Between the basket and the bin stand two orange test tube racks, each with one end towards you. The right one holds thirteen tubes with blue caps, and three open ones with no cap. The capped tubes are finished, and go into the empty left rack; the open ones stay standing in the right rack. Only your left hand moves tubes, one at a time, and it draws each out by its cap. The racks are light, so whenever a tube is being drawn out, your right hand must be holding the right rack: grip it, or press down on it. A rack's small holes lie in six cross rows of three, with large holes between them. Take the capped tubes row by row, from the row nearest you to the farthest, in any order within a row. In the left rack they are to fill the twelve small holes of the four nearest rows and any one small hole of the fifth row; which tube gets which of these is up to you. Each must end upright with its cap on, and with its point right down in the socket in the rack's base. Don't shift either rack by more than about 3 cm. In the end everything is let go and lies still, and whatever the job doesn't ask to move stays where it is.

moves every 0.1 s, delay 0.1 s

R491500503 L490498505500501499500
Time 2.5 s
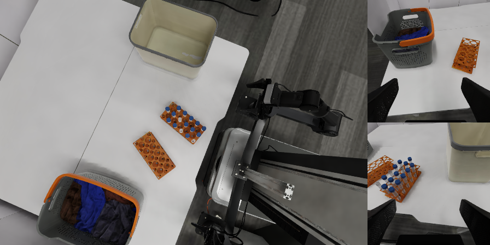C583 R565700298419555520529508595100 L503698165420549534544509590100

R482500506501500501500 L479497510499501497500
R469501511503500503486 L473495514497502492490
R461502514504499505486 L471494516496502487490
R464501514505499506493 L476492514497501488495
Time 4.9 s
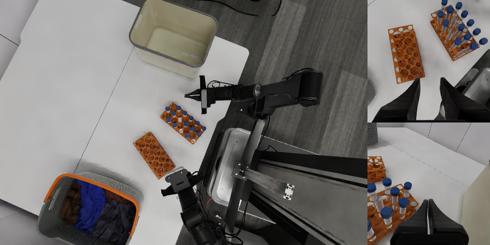C583 R504718304408539504493472596000 L497706225480586547593501537030

R484503496500489502500 L518507534500511499500
R483506496500487502500 L523509539500513499500
R487503495500490502500 L517506530500510499500
R487503495499490502500 L517507530501509499500
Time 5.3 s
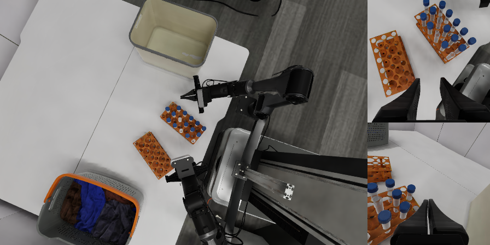C583 R499720303408538494482472594000 L503709235487587547597501525030

R486505496499490502500 L519509533501510500500
R484507496499488501500 L523512538501512500500
R488505496499490501500 L518508530501509500500
R488505496499490501500 L516509530501507499500
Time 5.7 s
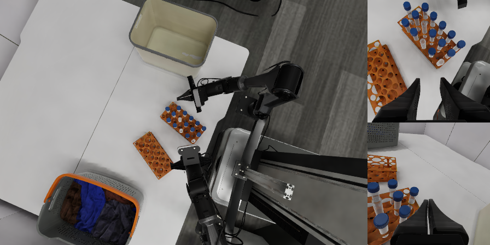C583 R495723301409537482470472591000 L509714245493588547599501513030

R487507497499490501500 L516510532502507499500
R486507497499490501500 L517511534502507499500
R488507497500490501500 L515510530502506500500
R492504498500493501500 L510505520502504500500
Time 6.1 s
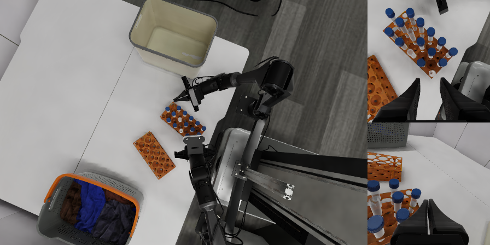C583 R491725301411537474462472588000 L513718253497588547600501506030

R492504498499495501500 L508504518502503500500
R492504499499495501500 L506504517
R491505499499496501500 L506504518
R492504500499496501500 L505504516502502499500
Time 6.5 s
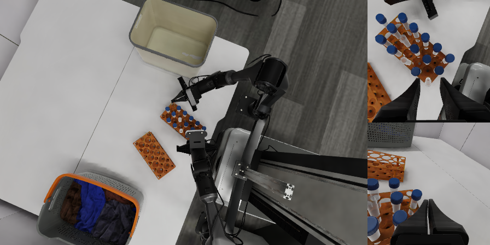C583 R488727300413537468456472586000 L515720258498588547600501503030

R493503500499496501500 L505503514
R494503499499496501500 L505502513
R495503499499497500500 L505502513502502500500
R495503499499497500500 L505501513
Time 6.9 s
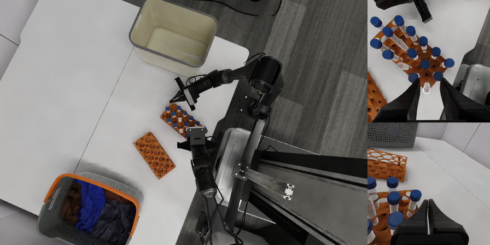C583 R487729300414537465454472584000 L515722260498588547600501502030

R495502500 L505501511
R497501500 L504500509
R498500500 L503499507
L503498506
